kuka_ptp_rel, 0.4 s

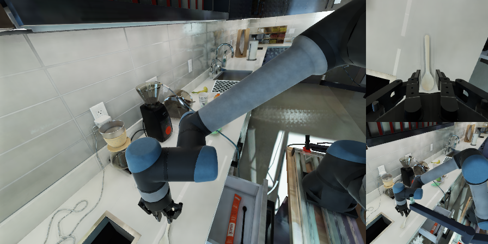R joints -155 -65 100 -125 -90 98, 486 373 88, -1 0 -100, -96 -29 1, 28. Camera 288 525 591, 44 -72 -54, -88 -47 -8

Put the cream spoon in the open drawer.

PTP_REL {A1 0.15, A2 4.67, A3 2.22, A4 -6.89, A5 0.00, A6 0.15}
GRIP(27.5)
